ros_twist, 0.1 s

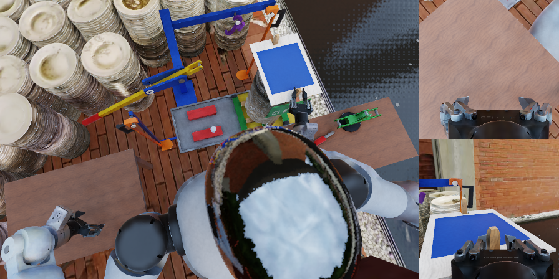R 360 -429 567, 92 -36 -18, -36 -93 0, 33. L 86 500 556, 10 -10 -99, -69 -73 0, 89. Camera 50 58 1474, 22 -6 -97, -28 -96 0

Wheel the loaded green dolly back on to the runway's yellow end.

right_twist: {linear: {x: -0.004, y: -0.050, z: 0.001}, angular: {x: 0.03, y: 0.01, z: -0.12}}
right_gripper: {position: 0.032}
left_twist: {linear: {x: 0.000, y: 0.000, z: 0.000}, angular: {x: 0.00, y: 0.00, z: 0.00}}
left_gripper: {position: 0.088}
